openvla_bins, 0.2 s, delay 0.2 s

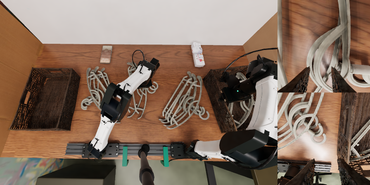R 418 34 604, 0 37 93, 99 -13 5, 31. L 14 -39 820, -15 30 94, 97 -13 20, 32. Camera 791, -1 -36 -93

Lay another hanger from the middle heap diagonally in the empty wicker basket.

128 128 128 128 128 128 92 128 128 128 128 128 128 91
